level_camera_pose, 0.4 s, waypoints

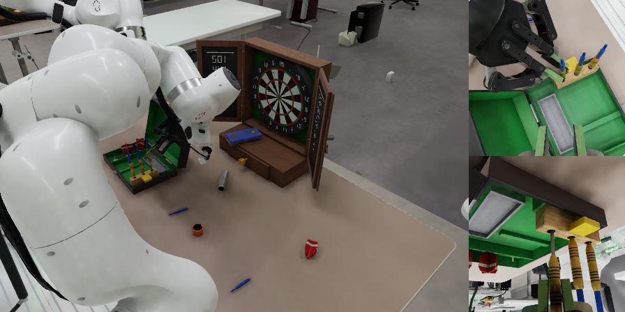R -237 609 875, -68 72 13, -20 -1 -98, 10. L -267 505 960, 15 85 -51, -96 0 -28, 25. Camera 720, 0 58 82, 100 0 0
R441652469432572513480499402010 L433626490515585449404500472025

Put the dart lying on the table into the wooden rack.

R441658469432572513480499402002 L433626490515585449404500472024
